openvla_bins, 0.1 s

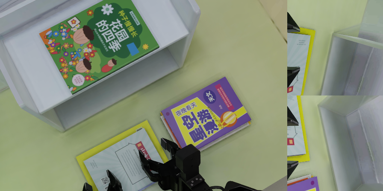R 23 139 1000, -54 -51 67, 84 -38 39, 63. L -113 218 985, -24 -66 71, 84 -51 -19, 63. Camera 1086, 0 -21 -98

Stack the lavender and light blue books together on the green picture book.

128 129 130 128 128 128 148 128 129 130 128 128 128 146
